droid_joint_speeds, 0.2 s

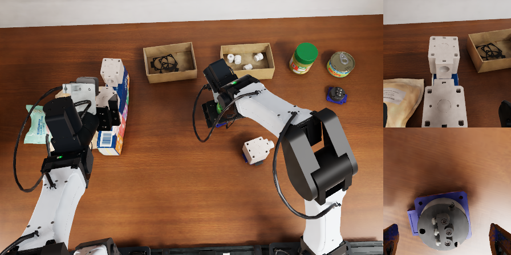R joints 28 121 83 -40 2 11, 394 -54 36, 22 6 -97, 27 -96 -1, 74. L joints 7 75 36 8 11 7, 389 269 182, 87 -8 -49, -9 -100 1, 89. Camera 19 37 900, 36 0 -93, -3 -100 -1

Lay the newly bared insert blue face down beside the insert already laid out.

[0.00, 0.05, 0.00, 0.04, 0.00, 0.00, 0.23, 0.00, 0.00, 0.00, 0.00, 0.00, 0.00, 0.08]
